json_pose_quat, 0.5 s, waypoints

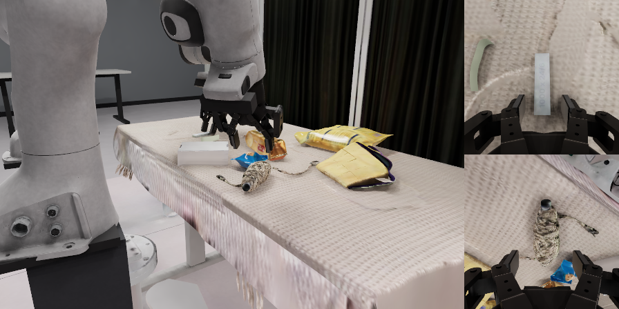R 344 -246 104, 32 28 -90, -64 77 0, 62. L 465 264 22, -34 -8 -94, -22 97 0, 43. Camera 6 -824 287, 43 85 -29, 89 -45 0
{"right": {"position": [0.344, -0.246, 0.104], "rotation": [0.204, -0.332, 0.918, 0.076], "gripper": 0.062}, "left": {"position": [0.465, 0.264, 0.022], "rotation": [0.176, 0.111, -0.978, 0.019], "gripper": 0.043}}

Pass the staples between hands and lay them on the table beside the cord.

{"right": {"position": [0.344, -0.245, 0.104], "rotation": [0.204, -0.332, 0.918, 0.077]}, "left": {"position": [0.466, 0.264, 0.024], "gripper": 0.000}}
